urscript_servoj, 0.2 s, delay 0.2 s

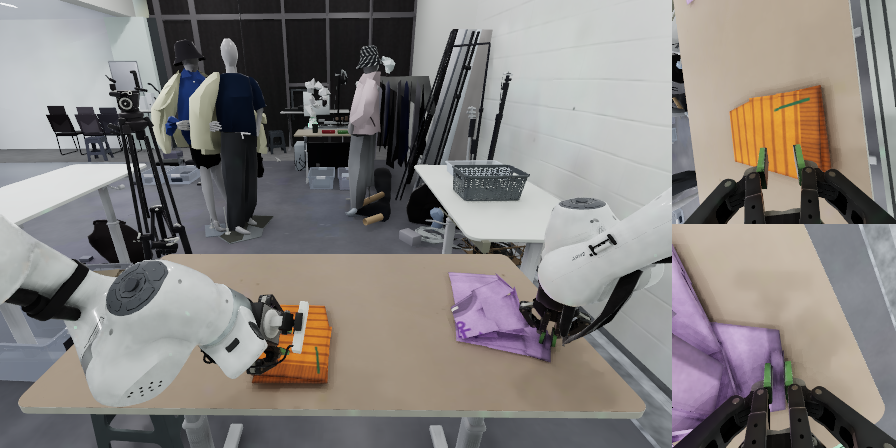R joints 39 -13 -51 -153 -31 148 42, 431 -503 18, 10 -12 -99, -47 -88 6, 12. L joints -7 -22 -44 -170 -3 192 49, 341 83 92, 55 -34 -77, -80 5 -59, 30. Camera -158 -32 563, 92 2 -40, 1 -100 -1
servoj([0.6766, -0.2293, -0.8940, -2.6662, -0.5369, 2.5792, 0.7390]) # right
rq_move(219) # right
servoj([-0.1173, -0.3770, -0.7650, -2.9630, -0.0466, 3.3556, 0.8532]) # left
rq_move(161) # left

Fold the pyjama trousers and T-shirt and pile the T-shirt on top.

servoj([0.6604, -0.2664, -0.8723, -2.6605, -0.5518, 2.5358, 0.7501]) # right
rq_move(254) # right
servoj([-0.1459, -0.3897, -0.7378, -2.9683, -0.0436, 3.3442, 0.8506]) # left
rq_move(163) # left
